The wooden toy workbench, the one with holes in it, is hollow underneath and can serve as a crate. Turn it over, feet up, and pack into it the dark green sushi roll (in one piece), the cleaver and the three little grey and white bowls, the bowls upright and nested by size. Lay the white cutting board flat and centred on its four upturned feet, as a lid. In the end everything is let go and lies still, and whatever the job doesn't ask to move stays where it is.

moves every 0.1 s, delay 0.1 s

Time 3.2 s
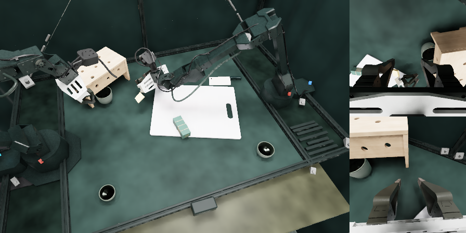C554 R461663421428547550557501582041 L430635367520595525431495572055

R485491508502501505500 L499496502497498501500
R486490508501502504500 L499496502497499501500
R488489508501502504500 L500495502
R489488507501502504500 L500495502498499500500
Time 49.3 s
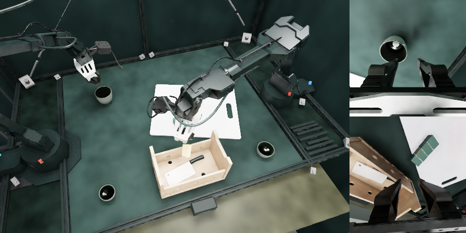C554 R514651348503599510540490591040 L424653404518597513447498585040

R494509521497522502500
R493509521497523502506
R494509520497523502500
R494509521496523502505
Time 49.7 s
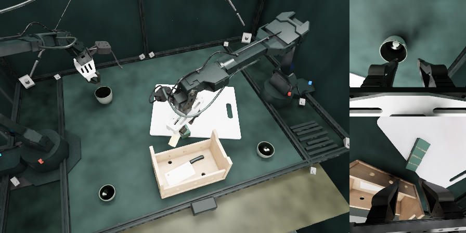C554 R511653353502600505564495577047 L424653404518597513447498585040

R494508520496521502500
R495506515498514501500
R497506513499512501500
R498506511499511501500
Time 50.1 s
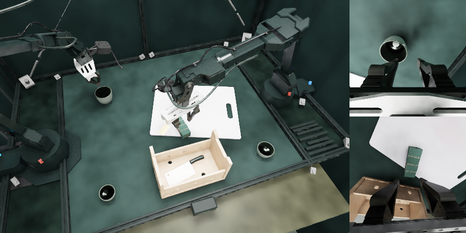C554 R509655358500600501578499562049 L424653404518597513447498585040

R498506511498511501500
R497506512498511500500
R498504509499507500500
R498504509499507500506
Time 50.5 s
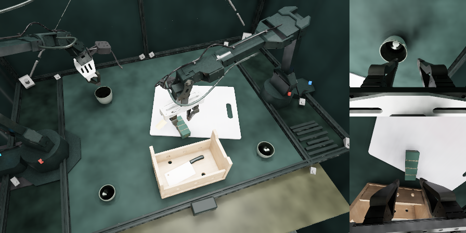C554 R508656361499600499585502552050 L424653404518597513447498585040

R499505509499508500506
R499505510499509500500
R499505508500506500500
R500504506
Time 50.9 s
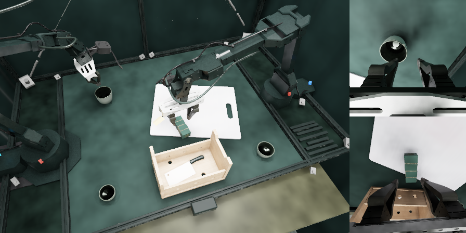C554 R507656362497600498589503545054 L424653404518597513447498585040

R501503504
R501503504
R501503504
R501503504
R500502504
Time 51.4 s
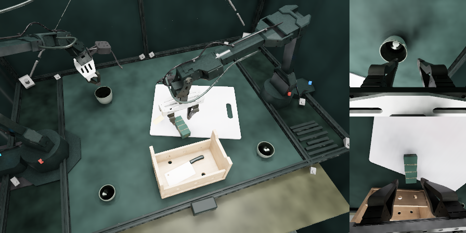C554 R507657363498600498589503545054 L424653404518597513447498585040

R500501503
R500501502
hold
hold
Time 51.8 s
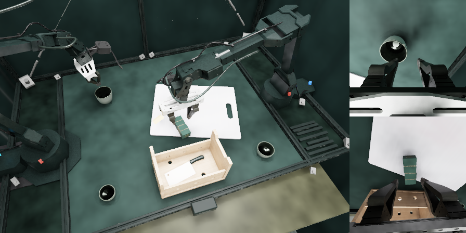C554 R507657363498600498589503545054 L424653404518597513447498585040

hold
R500510500
R501520501500499499500
R501526501
R501528501
R501526501
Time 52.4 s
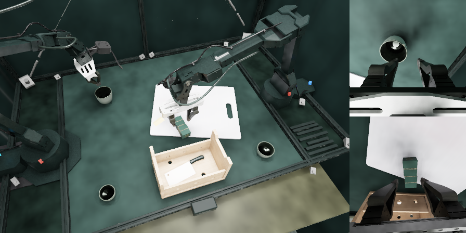C554 R507662363497600498589503545054 L424653404518597513447498585040

R501523501
R501517501
R501511501
R501508501
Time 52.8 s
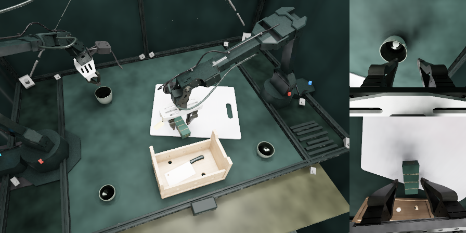C554 R507666363497600498589503545054 L424653404518597513447498585040

R501507501
R500505500500499499494
R501503500500499499494
R500501500500500500488
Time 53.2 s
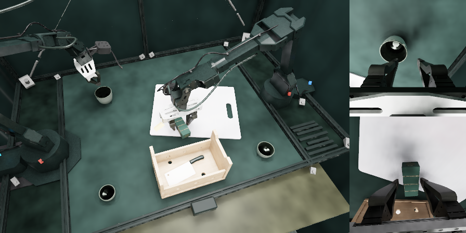C554 R507668364498600498589502545049 L424653404518597513447498585040

R500501500500500500488
R500501500500500500488
R500501500500500500488
R500500500500500500488
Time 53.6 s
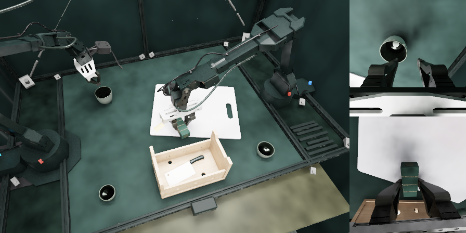C554 R507668364498600498589502545034 L424653404518597513447498585040

R500500500500500500488
R500500500500500500494
R500500500500500500494
R500486500500500500494
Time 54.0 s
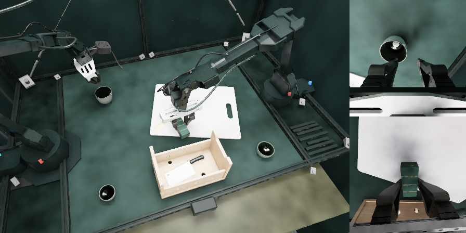C554 R507668364499600498589502545034 L424653404518597513447498585040

R500472500500500500504
R499463500
R496458498
R495469498499500503500
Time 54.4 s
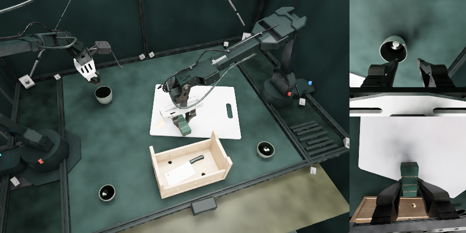C554 R508662364501600499589499545034 L424653404518597513447498585040

R496480498499500503500
R496486498499500503500
R496488498499500503500
R496488498499500503500
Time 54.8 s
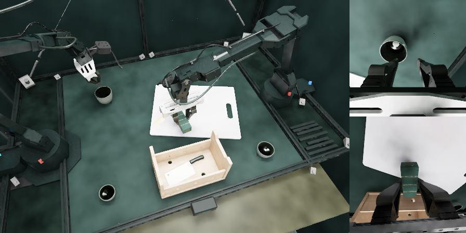C554 R508660364501600499589499546034 L424653404518597513447498585040

R496488498499500503500
R497491499
R498494499
R499498500
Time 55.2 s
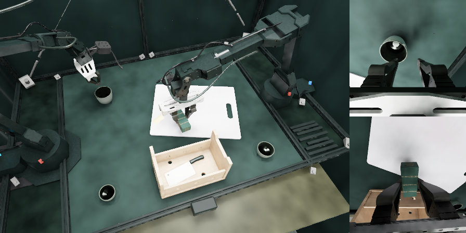C554 R507657364499600498589501546034 L424653404518597513447498585040

R500499500
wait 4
R500485493499502503500
R499469487498503505500
R499471473498504506500
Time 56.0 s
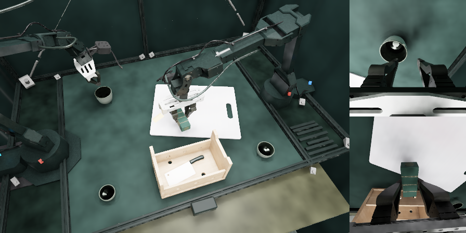C554 R507652363496600497590505543034 L424653404518597513447498585040

R500482461498503506500
R501493456498502505500
R500498455498502505500
R499503455499502504500
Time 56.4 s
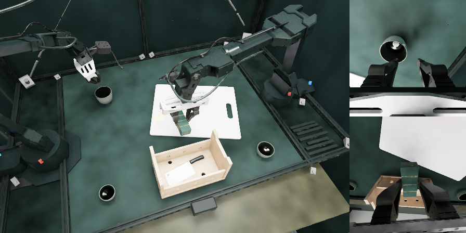C554 R507646348488599494592513538034 L424653404518597513447498585040

R499506456499502504500
R499507455499502503500
R499506455499502503500
R499506456499503504500
